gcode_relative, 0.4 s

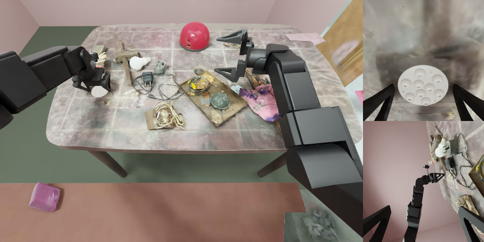R 664 -93 179, 29 95 -14, -26 -7 -96, 97. L 665 374 12, 5 0 -100, 0 -100 0, 83. Base. Camera 219 26 532, 49 0 -87, 1 -100 0

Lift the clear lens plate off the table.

T1 G91 G1 X0.0 Y0.0 Z0.0 A0.0 B0.0 C0.0 S98.0
T2 G91 G1 X-0.1 Y0.5 Z-2.3 A0.4 B0.1 C0.0 S78.2
M100 (base) 0.0 0.0 0.1
